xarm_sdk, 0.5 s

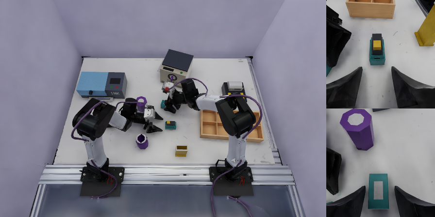R 369 -4 34, 25 80 -54, 95 -30 0, 62. L 251 29 30, -5 -97 -22, -100 5 1, 61. Camera -150 10 957, 47 1 -88, 0 -100 -1
right.set_servo_cartesian([369.2, -3.5, 33.8, 180.0, -57.5, 72.6])
right.set_gripper_position(613)
left.set_servo_cartesian([250.7, 28.9, 29.7, 176.4, -77.4, -89.3])
left.set_gripper_position(603)

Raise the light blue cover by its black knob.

right.set_servo_cartesian([361.3, -25.5, 66.0, 180.4, -57.7, 72.2])
left.set_servo_cartesian([265.2, 57.5, 110.8, 175.0, -76.3, -80.7])
left.set_gripper_position(360)
